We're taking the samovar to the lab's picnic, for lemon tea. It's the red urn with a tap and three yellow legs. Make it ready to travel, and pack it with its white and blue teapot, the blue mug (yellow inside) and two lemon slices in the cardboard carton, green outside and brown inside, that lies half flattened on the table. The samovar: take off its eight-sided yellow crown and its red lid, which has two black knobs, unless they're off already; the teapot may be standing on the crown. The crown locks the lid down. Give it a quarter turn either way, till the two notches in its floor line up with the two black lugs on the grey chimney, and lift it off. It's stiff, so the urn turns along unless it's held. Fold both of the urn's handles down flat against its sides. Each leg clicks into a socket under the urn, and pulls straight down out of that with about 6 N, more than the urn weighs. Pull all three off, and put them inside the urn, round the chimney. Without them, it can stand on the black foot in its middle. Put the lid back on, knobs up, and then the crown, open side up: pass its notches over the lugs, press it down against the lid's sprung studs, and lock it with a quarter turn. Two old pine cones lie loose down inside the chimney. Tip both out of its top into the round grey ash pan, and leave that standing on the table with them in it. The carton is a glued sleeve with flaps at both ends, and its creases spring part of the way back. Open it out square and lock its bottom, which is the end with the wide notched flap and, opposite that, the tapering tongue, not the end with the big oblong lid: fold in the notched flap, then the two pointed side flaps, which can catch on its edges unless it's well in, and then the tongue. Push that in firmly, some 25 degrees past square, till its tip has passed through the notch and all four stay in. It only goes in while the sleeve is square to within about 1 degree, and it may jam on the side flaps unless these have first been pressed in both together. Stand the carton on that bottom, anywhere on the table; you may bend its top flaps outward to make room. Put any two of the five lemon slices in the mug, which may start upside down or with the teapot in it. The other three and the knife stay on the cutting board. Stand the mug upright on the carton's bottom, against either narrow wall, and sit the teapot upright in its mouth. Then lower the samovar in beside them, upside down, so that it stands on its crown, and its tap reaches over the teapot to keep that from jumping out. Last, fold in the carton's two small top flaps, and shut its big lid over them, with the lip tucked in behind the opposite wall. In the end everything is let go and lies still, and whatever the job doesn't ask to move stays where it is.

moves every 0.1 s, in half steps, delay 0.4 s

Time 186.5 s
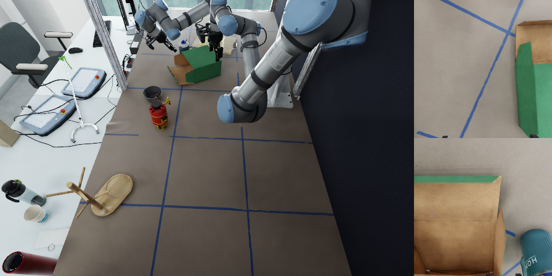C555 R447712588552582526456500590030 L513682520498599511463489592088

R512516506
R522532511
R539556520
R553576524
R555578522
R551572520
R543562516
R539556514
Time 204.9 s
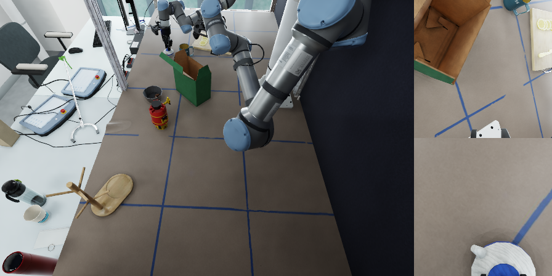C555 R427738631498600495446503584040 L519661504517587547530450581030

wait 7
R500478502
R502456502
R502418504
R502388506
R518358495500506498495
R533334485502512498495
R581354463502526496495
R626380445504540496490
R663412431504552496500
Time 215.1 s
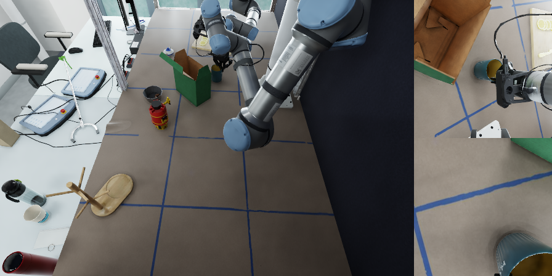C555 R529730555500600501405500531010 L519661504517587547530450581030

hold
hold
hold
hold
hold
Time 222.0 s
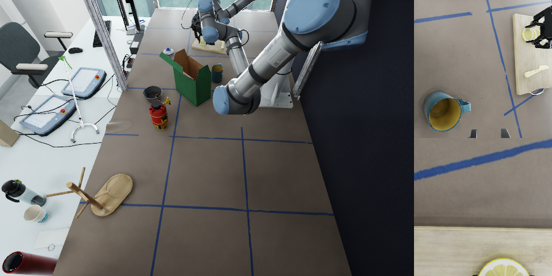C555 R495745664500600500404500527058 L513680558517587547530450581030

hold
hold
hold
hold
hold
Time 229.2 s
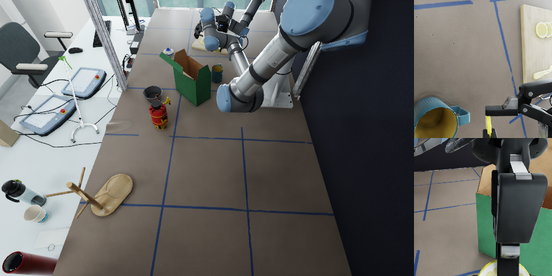C555 R517699567471550418406500534058 L516697566517587546530451582004

R500500498500500500506
hold
hold
hold
hold
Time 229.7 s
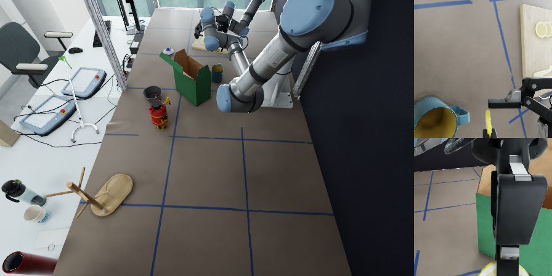C555 R517699566471550419406500534075 L516697566517587546530451582004

hold
hold
hold
R507490520
R514478539
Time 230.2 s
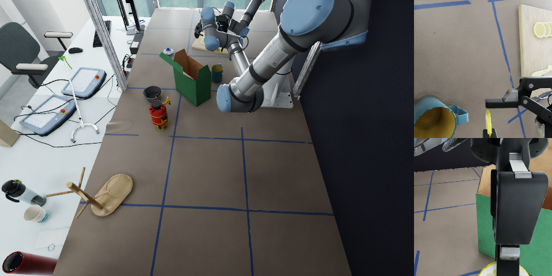C555 R516699566470550418406500534075 L517696567517587547530450582004

R512478590510500498500 L504514490492500502496
R508482634520498497500 L509526484482500505496
R493502676536496493500 L519550467466500511496
R481524707548496490500 L528566457453500518496
R469538725558494488500 L532578453449502520496
R464548738561494485500 L532588451447502520496
R462552742563492485500 L526594463461502516496
R460552746563492483500 L517596475474502511496
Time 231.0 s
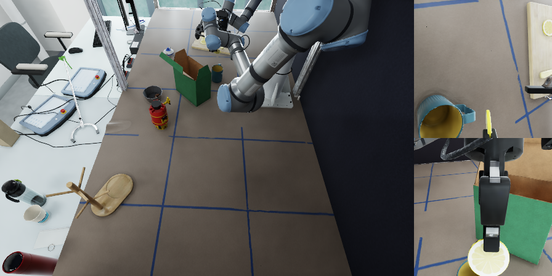C555 R517697580472556422406499533075 L517699564515590541530457585004

R460552746563490483500 L511600486484502507496
R460552746563490481500 L506604494492502502496
R460554748563490481500 L504602496
R462554748563490479500 L502600498
R462554748561490479500 L502590498
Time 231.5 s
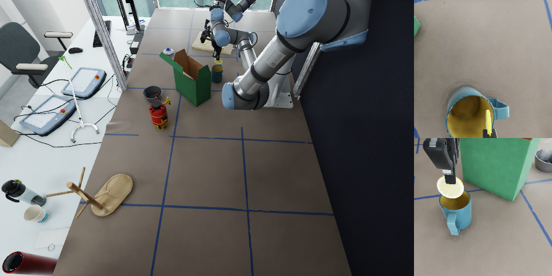C555 R511705615479580443404494528075 L521712559507598519534480592004

R462554748561490477500 L500580498
R465548726555490480500 L500558498
R470542703551490480500 L500540498
R477532659539492484500 L500524498
R483524623530494489500 L502514498
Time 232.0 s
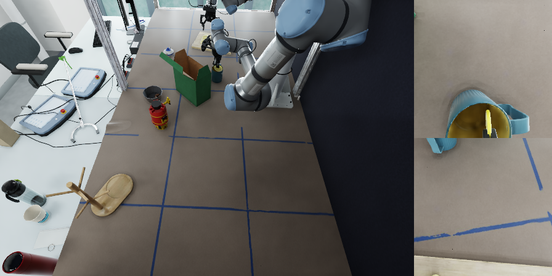C555 R505713652489596473402495521075 L522727558506598517535482592004

R489514579520496491500 L502508498500500500514
R494508548512498496500 L502506498500500500511
R497504526506500498500 L500504500500500500511
R499502514 L500502500500500500511
R498500506
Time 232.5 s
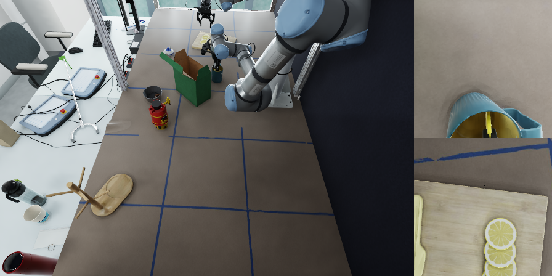C555 R500720680498600496401499516075 L522732558506598517535482592004

hold
hold
hold
hold
hold
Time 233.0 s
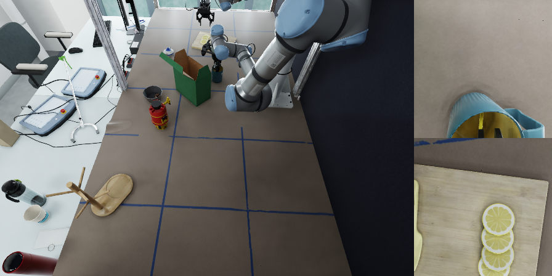C555 R500720684500600500401500515075 L522733558506598517535482592015

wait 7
R499518484 L500476500
R497536470 L500454500
R494568446 L500420500
R489594426 L498392500
R487610416 L488356500514500495515
R486618410 L476326499526500491515
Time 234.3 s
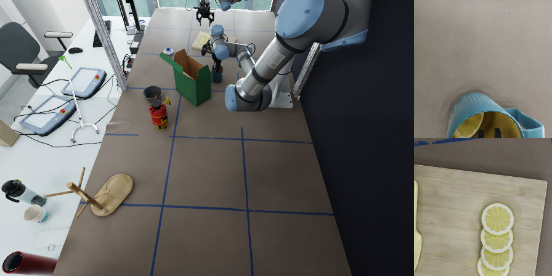C555 R499721684500600500401500516075 L522732558506598517535482592015

R491604430 L466304497537498486515
R494588450 L458292496545498482515
R497570470 L460304494545498482505
R499558484 L462318496543500484500
R500542494 L470356495533500487500
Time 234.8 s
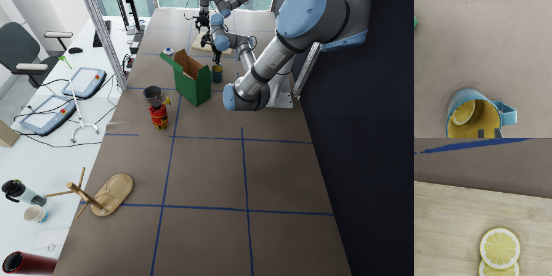C555 R498734674500600500401500516075 L521715558508597521534477591020

R500528498 L478390495526500491500
R500516500 L486430495516500493500
R500508500 L492460496510500496500
R500504500500498500460 L494480496
R500502500500498500460 L496492496
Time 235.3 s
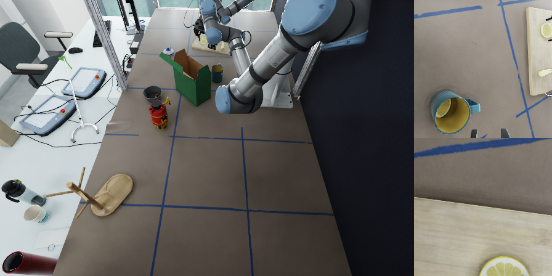C555 R497744669500600500401500516075 L515687558515589542531455584030

R500500500500498500460 L498498496
hold
R500500500500500500460
R500500500500500500460
R500500500500500500460
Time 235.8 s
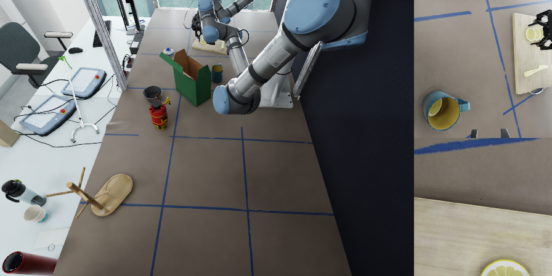C555 R497746669500600500401500515071 L514680558517587547530450581030

R500500500500500500460
hold
hold
hold
hold
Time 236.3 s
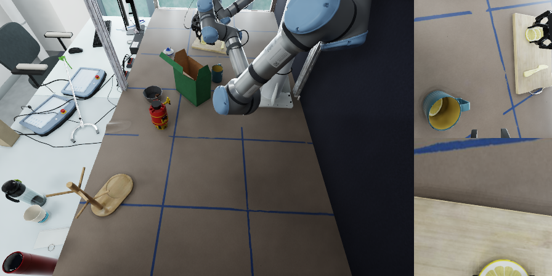C555 R497746669500600500401500515058 L513680558518586547529450581030

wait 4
R500476500
R500454500
R505420482496502500490
R511392464490504502490
R523388415474506509490
R533390371461510514490
R539398334449512516490
R546402310443512518490
R550406298439512519490
R554408294437512519490
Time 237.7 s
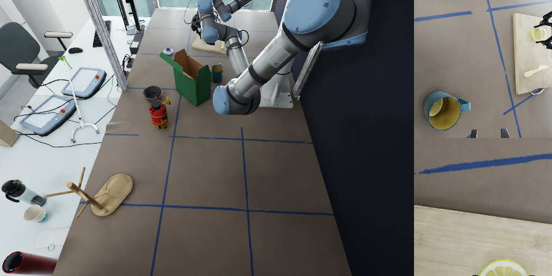C555 R498735664498600496401499516058 L513680558518586547529450581030

R555408292435512517490
R555408292435512517490
R555406290435510515490
R553406290433510515490
R553406290433510515490
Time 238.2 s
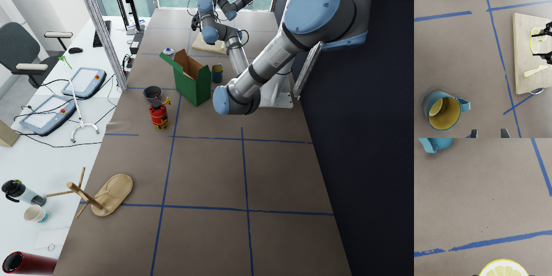C555 R504721636487594468403495523058 L513680558518586547529450581030

R553404290432510513490
R551408288432510513490
R549410288432508513490
R532440315446506508490
R515468341460504506490
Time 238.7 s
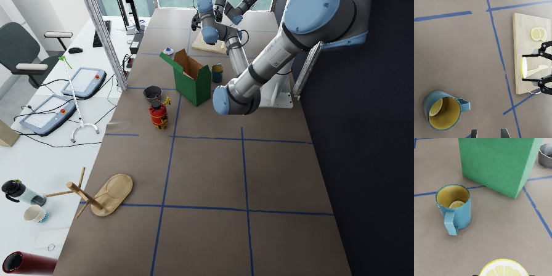C555 R512708605477576440405495529058 L513680558518586547529450581030

R501496380476504503490
R492512410486502501490
R492514440494502500490
R495510464
R497506482
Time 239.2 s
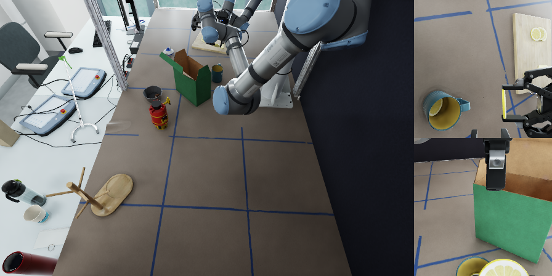C555 R517698575471554421406499534058 L513680558518586547529450581030

R498504492
hold
hold
hold
L502516510
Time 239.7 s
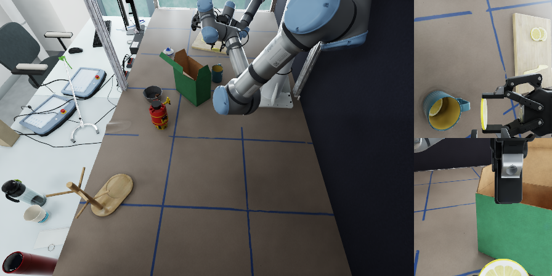C555 R517699566470550419406500535058 L513680558518586547529450581030

L505532518
L511560534
L514584545
L516584545
L514578541
L511564534
L509554528
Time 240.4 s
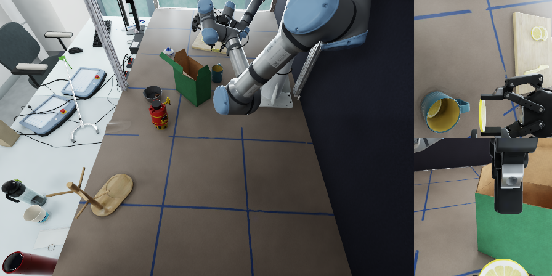C555 R516699566470550419406500535058 L514683559518586547530450581030

L507538520
L505524514
L502514508
L502508504
L500504502500500502470
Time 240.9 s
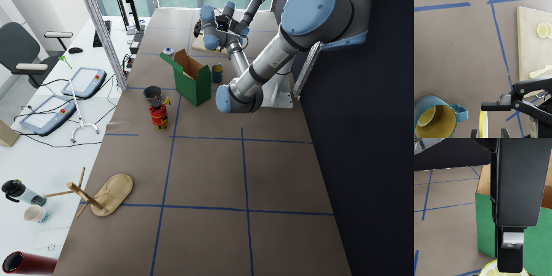C555 R516699566470550419406500535058 L516694565518586547530450581030

L500502502500500502470
L500502502500500502470
hold
L500500500500502500482
L502498502500502500495
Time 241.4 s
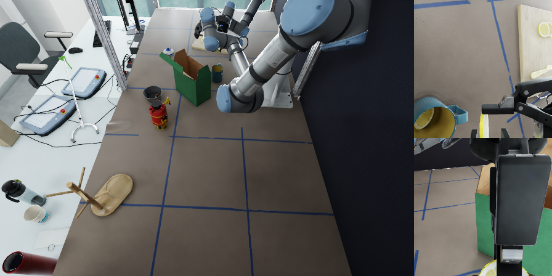C555 R516699566470550419406500535058 L517696566518586547530450581030

L502498502500502500495
L502498502500502500495
hold
L502498500
L502498500
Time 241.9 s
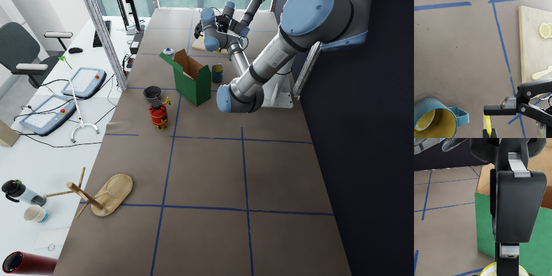C555 R516699567470550419406500535058 L516696566517587547530450581005

L502498500
L502498502
L502498502
L502498502
L502498502
L502498502
L504498500
R502498496 L502496500
R500498496 L502496500
R500498496500500500517 L502496500
R502498496500500500517 L502498500
R500498496500500500517 L502496502
R502498496498498500517 L502496502
R502498496498498500517 L502496502
R500500498500498500506 L502498500
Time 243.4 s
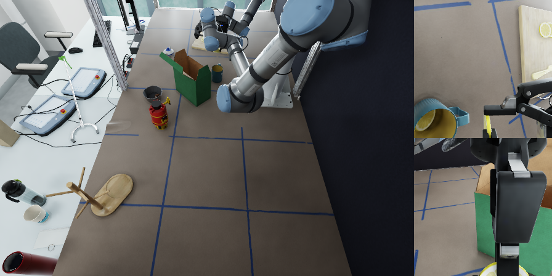C555 R516699567470551419406500535058 L516697566517587547530450581005

hold
hold
hold
hold
hold
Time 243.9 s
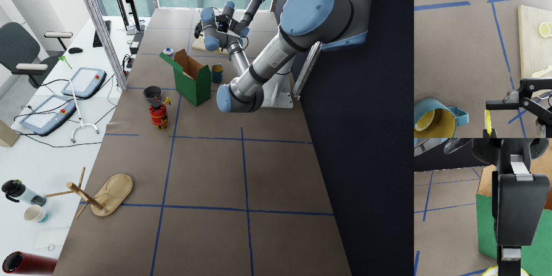C555 R517699566470550419406500534075 L516696567517587547531450581004

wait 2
R507488518
R514476537
R491474572508504492465 L504512492492498502496
R464474602515508483465 L509524484482498507496
R417490624527514471465 L519548469466498511496
R379506635536520460490 L526566457453500518496
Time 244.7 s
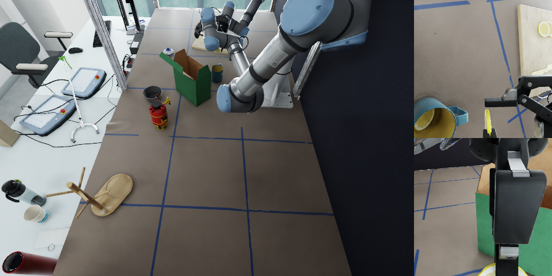C555 R516699567471551419406500534075 L517696566517587547531450581004

R350518640544524454472 L530580453447500520496
R334524643548528450488 L530588451445502520496
R324526645550532450500 L522594463459502516496
R320526646550534452500 L517596475472502509496
R320526646552536454500 L509602486484500505496
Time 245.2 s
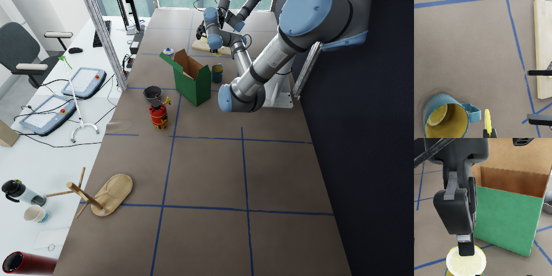C555 R508697581472561426408505539046 L518702563513592536532461587004

R318526644552536456500 L506604494492500502496
R320526644554538458500 L502602498
R320526644554538460500 L500600498
R320526644557540464500 L500588498
R320526644557540466500 L500580500
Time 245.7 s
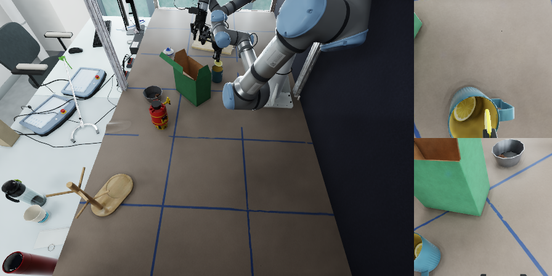C555 R482702603481584450418514556040 L521715558507598517534481592004

R325542629555538470500 L500558500
R331558617551536474500 L500540500
R363578578539526482500 L500524500
R394592542526516489500 L500512500
R429582515516510493500 L500506500
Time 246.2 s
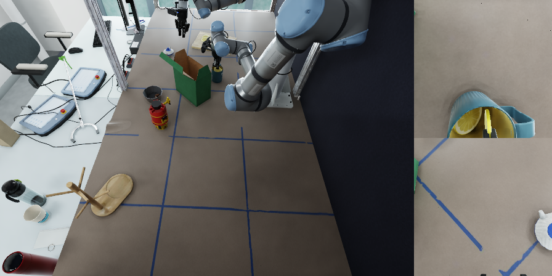C555 R454707624492598480434510575040 L522729558506598516534482592004

R454572498508504498500
R474550491 L500498500500500500514
R486532493 L500496500500500500511
R494518494 L500496500500500500511
R498510494 L500496500500500500511
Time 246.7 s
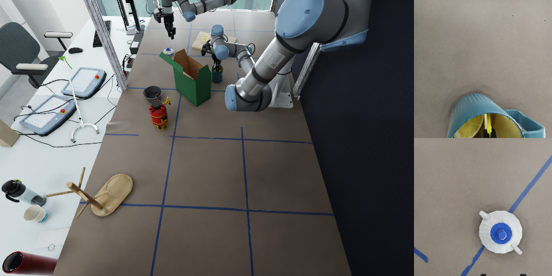C555 R435718636500600499445501584040 L522733558506598516534483592004

R500504496 L500496500
L500496500
hold
hold
hold
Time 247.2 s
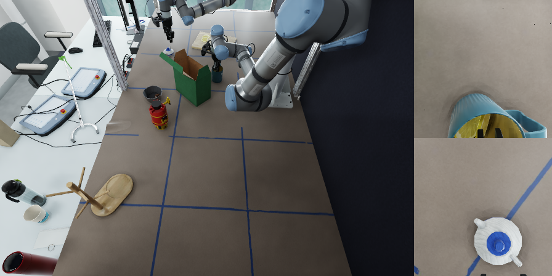C555 R432724635500600500446500584040 L522733558506599516534483592015

hold
hold
hold
hold
hold
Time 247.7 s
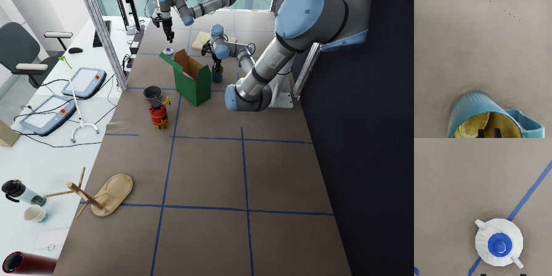C555 R432724634500600500445500584040 L522733558506598516534483592015

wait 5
L500478496
L498456492
L496426488500508502517
L493400486500516504517
L492416492498542508517
L490438498498566512517
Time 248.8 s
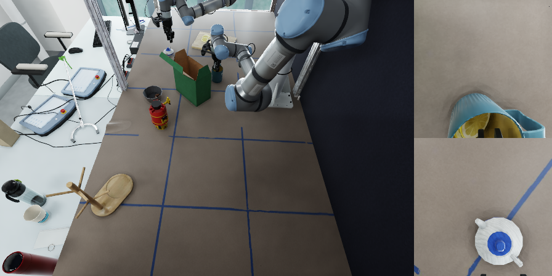C555 R432723635500600500445500584040 L521733558506598516534483592015

L488462506499588516506
L489480512499600516500
L487490515497608518500
L487498517497610516500
L487500517495612516500
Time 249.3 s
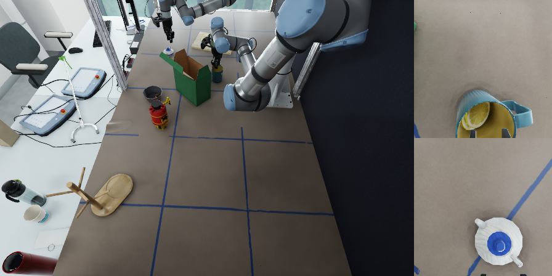C555 R432723635500600500445500584040 L520722556506599515548485586032

L487500517495614514500
L487500517495614514500
L489502516494614512500
L489502516494614512500
L489502516492614510500
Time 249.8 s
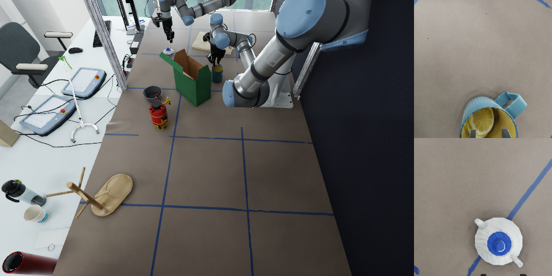C555 R432723635500600500445500584040 L518721558504599510587491548032

L489502516492616510500
L489502516492616508500
L491502516492606506500
L493502514492596504500
R492516494 L494502512494574504500
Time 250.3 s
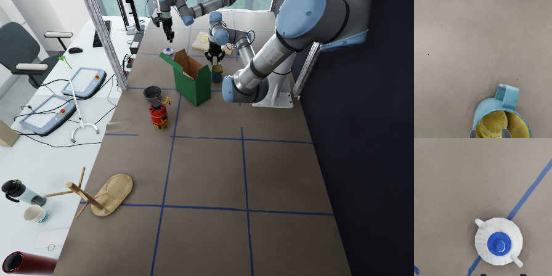C555 R432723635500600500445500584040 L516721560502600505600498491032

R484530489 L496500510496556502500
R471554483 L500512508498536502500
R465574477500502498500 L500526506498522500500
R469574481 L502540506500512500500
R477570485 L502548506500506500500
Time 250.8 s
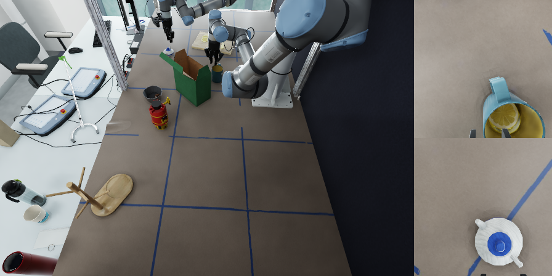C555 R432724635500600500445500584040 L514722561501600501582500442032

R488560491 L502550504
R494552496 L504552504
R498538498 L504540502
R500526500 L504528500
R500516500 L502516500
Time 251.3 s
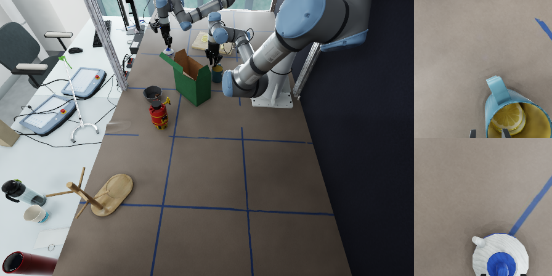C555 R428733632500600500446500584040 L514726562500600500574500433032

R500508500 L502508500
R500504500 L502506500
L502504500
hold
hold
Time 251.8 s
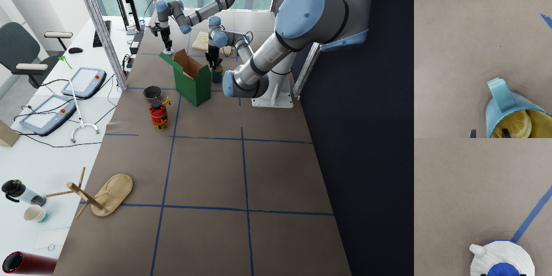C555 R427738632501600500446500584040 L514731562500600500574500433032

hold
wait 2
R500498500500500500460 L500498500500500500468
R500500500500500500460 L500498500500500500468
R500500502500500500460 L500498500500500500468
hold
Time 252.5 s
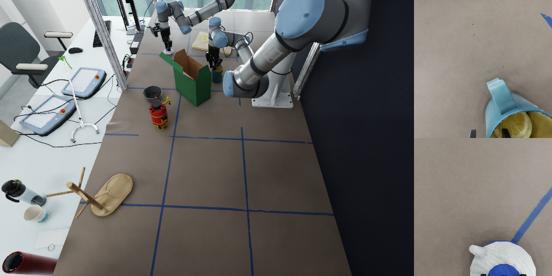C555 R427739632501600500446500584040 L514732562500600500574500433032

R500500502500500500467 L500498500500500500480
R500500502500500500482 L500498502500500500494
R500500502500500500485 L500498502500500500494
R500500502500500500485 L500498502500500500494
R500500502500500500485
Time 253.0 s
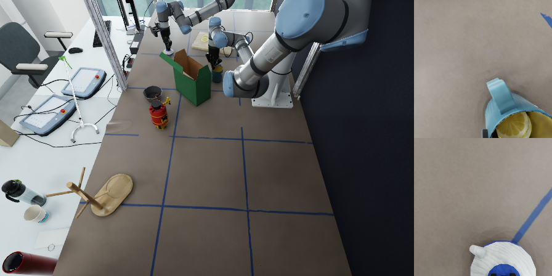C555 R427738631501600500446500584016 L514732562500600500574500433006

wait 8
R502474498 L500476498
R504446498 L500448498
R510394500 L500394498
R516350499 L500346500500502500495
R520316497 L498310502
R524296495500498500490 L500290500500504500495
R531290479500488500490 L500278498
